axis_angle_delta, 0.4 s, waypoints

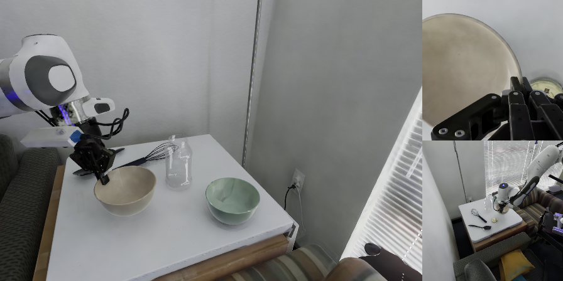R 608 143 110, 8 -21 -97, -25 94 -22, 5. Camera 324 -347 498, 76 46 -46, 54 -84 5

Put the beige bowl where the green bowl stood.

position: -1.9 2.7 -1.9; rotation: -0.47 0.88 0.00 1.6; gripper: 0.0
